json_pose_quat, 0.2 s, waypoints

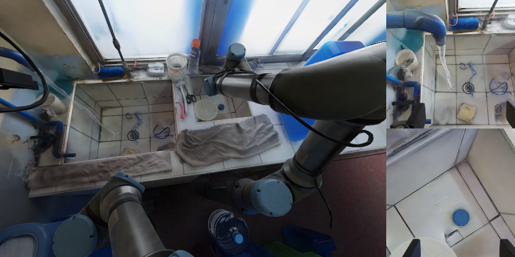R 599 -351 314, 12 -17 -98, -55 -83 7, 88. L 372 358 724, 48 0 -88, -2 -100 -1, 88. Camera 73 -1 1060, 36 -14 -92, -17 -98 8
{"right": {"position": [0.599, -0.351, 0.314], "rotation": [0.062, 0.953, -0.285, 0.083], "gripper": 0.088}, "left": {"position": [0.372, 0.358, 0.724], "rotation": [0.002, -0.969, 0.009, -0.248], "gripper": 0.088}}

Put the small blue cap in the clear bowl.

{"right": {"position": [0.594, -0.362, 0.219], "rotation": [0.080, 0.938, -0.331, 0.060]}}
